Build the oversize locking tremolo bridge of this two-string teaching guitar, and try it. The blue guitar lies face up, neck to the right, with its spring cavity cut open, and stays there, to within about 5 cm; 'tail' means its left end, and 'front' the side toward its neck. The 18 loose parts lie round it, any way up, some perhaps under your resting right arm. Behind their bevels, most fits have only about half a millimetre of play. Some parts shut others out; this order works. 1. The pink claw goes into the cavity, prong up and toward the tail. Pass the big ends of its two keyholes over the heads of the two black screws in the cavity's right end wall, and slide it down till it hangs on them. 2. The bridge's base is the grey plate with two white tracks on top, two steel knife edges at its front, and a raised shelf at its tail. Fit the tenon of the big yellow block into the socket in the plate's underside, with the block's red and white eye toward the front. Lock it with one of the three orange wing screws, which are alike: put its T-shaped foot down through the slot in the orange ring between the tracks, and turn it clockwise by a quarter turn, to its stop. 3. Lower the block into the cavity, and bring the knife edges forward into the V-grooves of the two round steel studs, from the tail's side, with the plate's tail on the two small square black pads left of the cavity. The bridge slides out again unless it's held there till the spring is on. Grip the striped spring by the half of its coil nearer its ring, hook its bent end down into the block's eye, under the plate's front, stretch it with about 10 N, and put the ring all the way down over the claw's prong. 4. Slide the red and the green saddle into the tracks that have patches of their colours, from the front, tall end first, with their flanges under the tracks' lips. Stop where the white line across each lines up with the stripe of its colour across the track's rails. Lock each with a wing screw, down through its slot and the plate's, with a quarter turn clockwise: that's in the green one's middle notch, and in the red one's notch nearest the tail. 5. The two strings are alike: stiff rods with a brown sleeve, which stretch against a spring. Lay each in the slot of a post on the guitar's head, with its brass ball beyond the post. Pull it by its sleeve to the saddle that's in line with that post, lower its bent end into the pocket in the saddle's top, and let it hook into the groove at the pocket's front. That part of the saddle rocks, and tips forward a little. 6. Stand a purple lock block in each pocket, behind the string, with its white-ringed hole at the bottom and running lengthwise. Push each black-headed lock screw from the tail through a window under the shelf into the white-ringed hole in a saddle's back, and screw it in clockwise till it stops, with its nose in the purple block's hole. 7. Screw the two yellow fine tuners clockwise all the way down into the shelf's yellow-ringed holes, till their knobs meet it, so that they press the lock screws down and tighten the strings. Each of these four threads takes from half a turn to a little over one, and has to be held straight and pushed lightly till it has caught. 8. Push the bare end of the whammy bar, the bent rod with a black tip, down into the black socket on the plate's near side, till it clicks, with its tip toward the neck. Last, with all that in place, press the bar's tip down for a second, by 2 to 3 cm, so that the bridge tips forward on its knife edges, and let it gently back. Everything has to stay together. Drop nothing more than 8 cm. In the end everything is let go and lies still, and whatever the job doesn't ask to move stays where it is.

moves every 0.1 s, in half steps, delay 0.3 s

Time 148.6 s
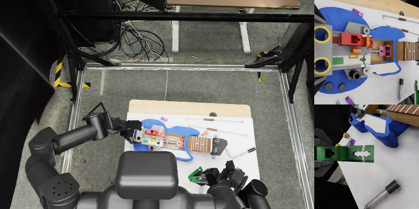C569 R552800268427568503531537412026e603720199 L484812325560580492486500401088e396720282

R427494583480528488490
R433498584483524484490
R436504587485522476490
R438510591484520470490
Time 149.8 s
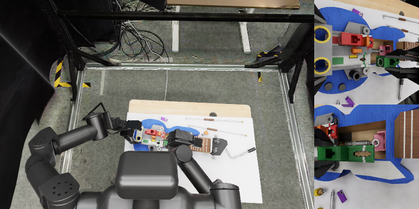C569 R519808313473596505486501401026e570750237 L484812325560580492486500401088e396720282

hold
hold
hold
hold
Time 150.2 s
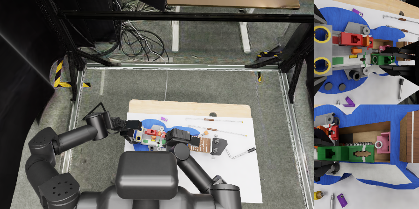C569 R519810313473596504486501401026e572750241 L484812325560580492486500401088e396720282

hold
R500506500e521494517
R500510500e524492522
R503508503
R500510500
R500508498
R500504498e509496508
R494502499e507496514
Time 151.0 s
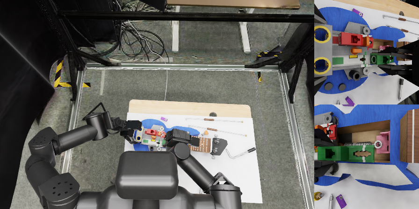C569 R519812313473596505486501401026e574749243 L484812325560580492486500401088e396720282

R489500502
R489500502
R487500501
R485500501e502496519
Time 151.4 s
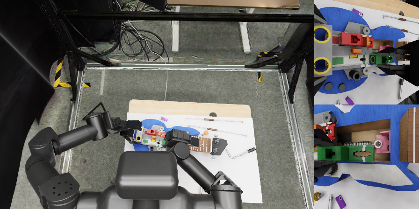C569 R518813313473596504486501401026e575748244 L484812325560580492486500401088e396720282

R487500501e508494522
R500500500500500500490
hold
hold
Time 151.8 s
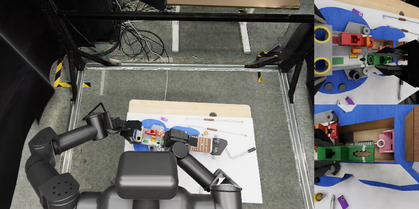C569 R517813313474596504485500401026e575748246 L484812325560580492486500401088e396720282

hold
R502500500
R504500501
R498500502
R494500501
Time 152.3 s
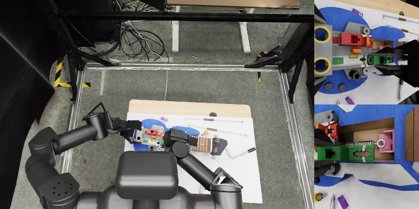C569 R517813313473596504485500401026e575748247 L484812325560580492486500401088e396720282

R489500502500498500490e504496517
R485500501e506494520
R500500500500500500490
R500500500500500500490
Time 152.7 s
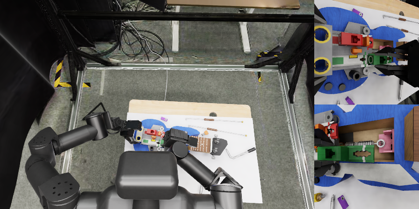C569 R516813313473596504484500401026e576748248 L484812325560580492486500401088e396720282

hold
R496500499
hold
R504500499
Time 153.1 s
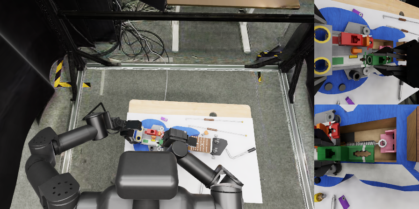C569 R516813313473596504485500401026e577747249 L484812325560580492486500401088e396720282

R511500496500498500490
R517498496
R517496496500498500490
R509488498
R504482499
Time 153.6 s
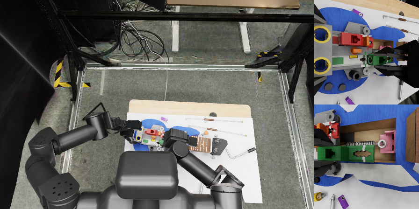C569 R517812313473596504486501401026e578747249 L484812325560580492486500401088e396720282

R502486500e514492511
R504494501e512494511
R503498503
hold
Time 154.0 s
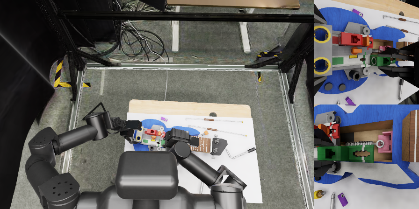C569 R518810312473596504487500401026e580746249 L484812325560580492486500401088e396720282

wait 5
R503502503
R505504503500500502490
R503508503
R504512499
R501514496
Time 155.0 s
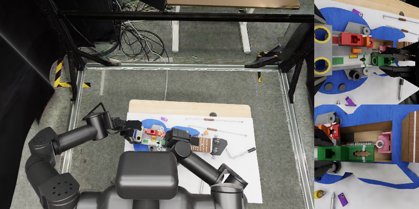C569 R518810313472596504487500401026e581746250 L484812325560580492486500401088e396720282

R499514496
R499508496
R499504496
R492502498
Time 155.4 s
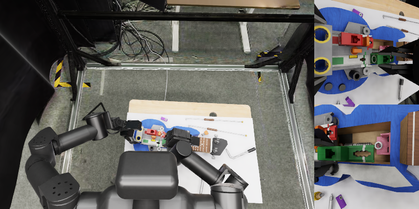C569 R519812314473596504487501401026e581746250 L484812325560580492486500401088e396720282

R486502499
R488500499
R488500499e497498514
R485500501e495498515
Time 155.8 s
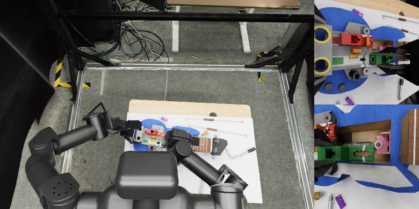C569 R518813313472596504487500401026e580746250 L484812325560580492486500401088e396720282

R489500502
R487500501
R485500501
R487500501
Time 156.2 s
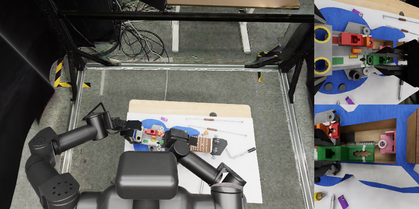C569 R516813313472596504487500401026e579746252 L484812325560580492486500401088e396720282

R494500501
hold
hold
hold
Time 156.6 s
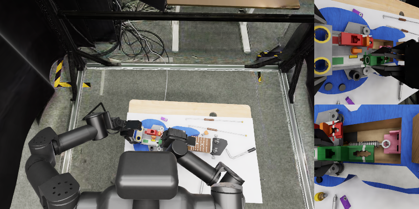C569 R514813314472596504487500401026e577746252 L484812325560580492486500401088e396720282

R485500501
R471500504
R462500504
R464500505
R464500505
R464500505
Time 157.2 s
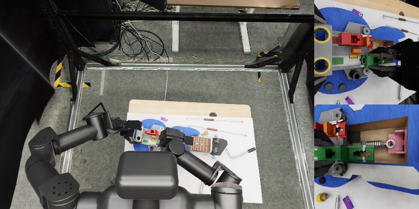C569 R509812314472596504487500401026e574747254 L484812325560580492486500401088e396720282

R464498505
R467498503
R469498503
R472500504
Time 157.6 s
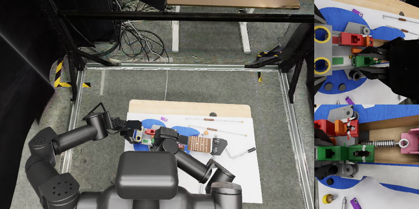C569 R502812315472596504487500401026e568747256 L484812325560580492486500401088e396720282

R477500503
R487500501e495496515
R490498500e499494516
R489498502
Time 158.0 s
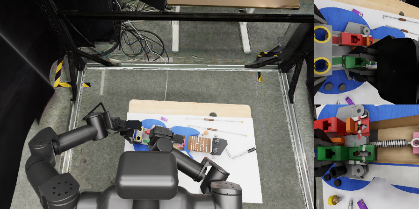C569 R497812316472596504487500401026e564747259 L484812325560580492486500401088e396720282

R485500501
R483500503
R485500501
R492498500
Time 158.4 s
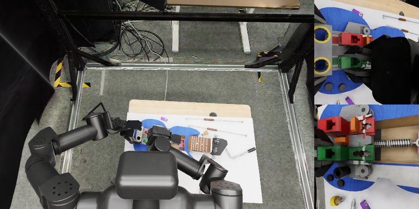C569 R495812316472596504487500401026e563747261 L484812325560580492486500401088e396720282

hold
hold
hold
R500500500
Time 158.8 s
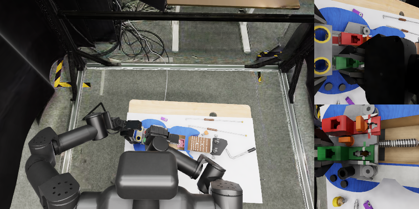C569 R493812316472596504487500401026e561747261 L484812325560580492486500401088e396720282

R502500498
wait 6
R502500498
R504500499
hold
hold
hold
hold
hold
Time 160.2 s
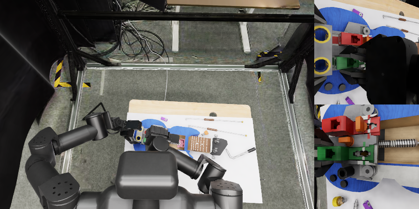C569 R493812316472596504487500401026e561747261 L484812325560580492486500401088e396720282

hold
hold
R498500500500502500514
R498500500500502500505
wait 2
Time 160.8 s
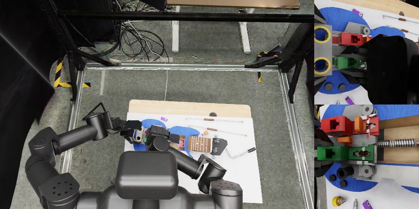C569 R494812316472596504487500401026e562747261 L484812325560580492486500401088e396720282

hold
hold
hold
hold
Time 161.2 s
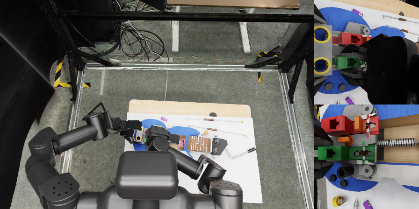C569 R493812316472596504486500401031e562747261 L484812325560580492486500401088e396720282

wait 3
R506484499
R513466499
R547460510501500496500
R578462519501500494500
R608480529500500490500
R620492534500502490500
R625500535500502490500
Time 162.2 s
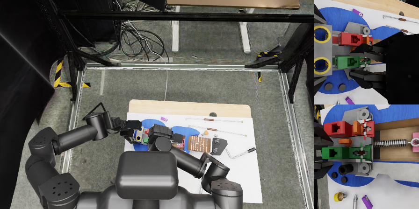C569 R502806317474597503486499401031e569745262 L484812325560580492486500401088e396720282

R626502533500502490500
R626506531498502489500
R625506529498502489500
R627506529498504489511
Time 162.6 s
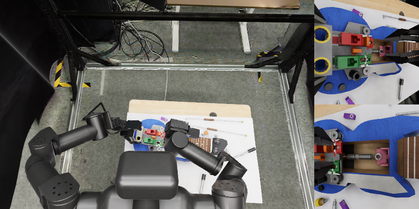C569 R523805322480598503485500401031e582741263 L484812325560580492486500401088e396720282

R627506527498504489511
R627508529500502490513
R627508529500502490508
R627514527498504489505
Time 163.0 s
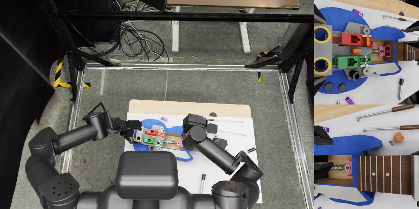C569 R551806329488599502483499401040e595734261 L484812325560580492486500401088e396720282

R627520529498504489500
R622526530498504489500
R618532530500502490500
R584540520500502492500
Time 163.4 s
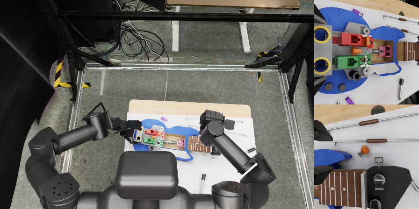C569 R573810334493600501482500402047e602730260 L484812325560580492486500401088e396720282

R555544512499502494500
R517526508
R503506503
R497498505
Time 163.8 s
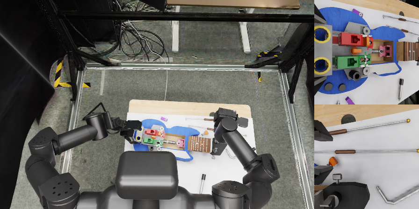C569 R594819339500600501481501402047e603727262 L484812325560580492486500401088e396720282

R497498503
R498498502
hold
hold
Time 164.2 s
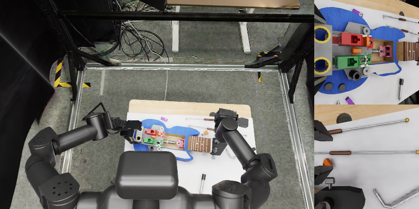C569 R594820339500600500481500402047e602728263 L484812325560580492486500401088e396720282

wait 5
R502512502500500500494
R501526504500500502494
R498546502500500502484
R498554502500500500487
R496542499498500500492
R498532502498500502491
R499530504500500500492
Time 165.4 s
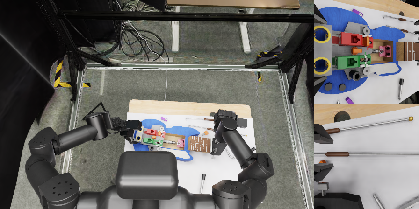C569 R595828339500600501481501402032e599730265 L484812325560580492486500401088e396720282

R500528502500502500495
R498522502
R498518502
R498516502
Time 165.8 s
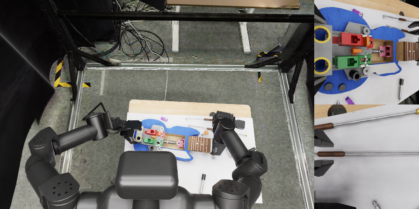C569 R595834340500600500481500402024e594731268 L484812325560580492486500401088e396720282

R496516499
R498514500
R498516500
R498510502
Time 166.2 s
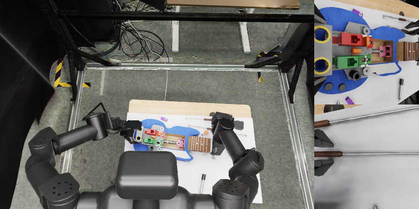C569 R595837340500600500481500402024e592732270 L484812325560580492486500401088e396720282

R496504501500500500476
R496500501500500500476
R498500500500500500487
R498500500500500500489
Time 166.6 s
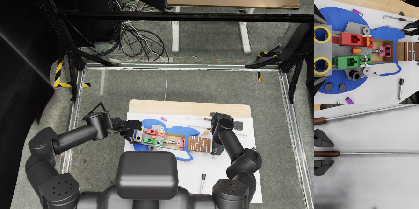C569 R595839340500600500481500402013e590733271 L484812325560580492486500401088e396720282

R498502500500500500489
R500502498500500500489
hold
hold
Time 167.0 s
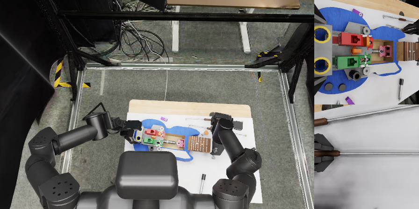C569 R594839340499600501481500402012e592732269 L484812325560580492486500401088e396720282

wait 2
R500482498
R500464500
R492428498508500500490
R481398492515500497490
R455400480532498495490
R428414472548496494490
R402440452559494492490e510524377
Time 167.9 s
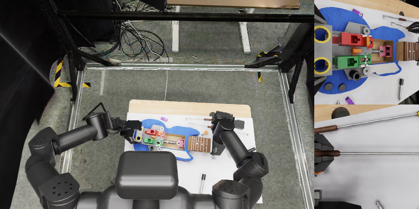C569 R593825340501600506480506402012e598731261 L484812325560580492486500401088e396720282

R394452449568496490490e480540375
R381464436567498494490
R382462438565498493490
R382476438565498492490
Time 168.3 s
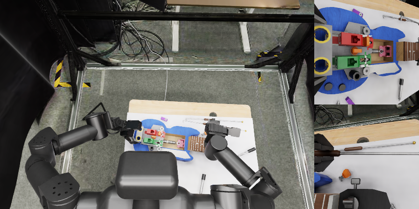C569 R576808337509585551486552416012e603733241 L484812325560580492486500401088e396720282

R384486440567498492490
R407516447548498494490
R431534461534500495490e410526454
R469536483517500496490e440516477
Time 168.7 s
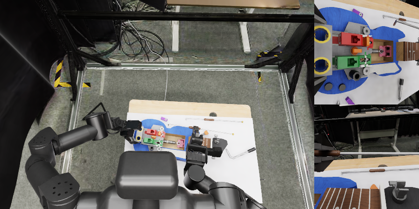C569 R554798329513544589493590457012e590741223 L484812325560580492486500401088e396720282

R492544488
R506520499
R500506502
hold
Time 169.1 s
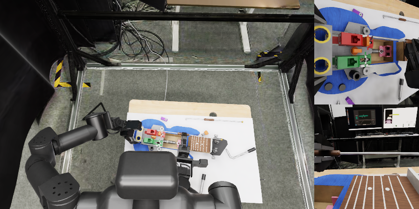C569 R545805323513530595496595470012e577746216 L484812325560580492486500401088e396720282

hold
hold
hold
hold
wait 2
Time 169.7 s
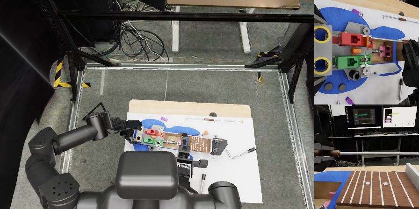C569 R545805323513530594495595470012e576746216 L484812325560580492486500401088e396720282

R500506500497500503490
R500510498494502507490
R500512498494502507490
R499512496494500507490
R488510497
R480504500
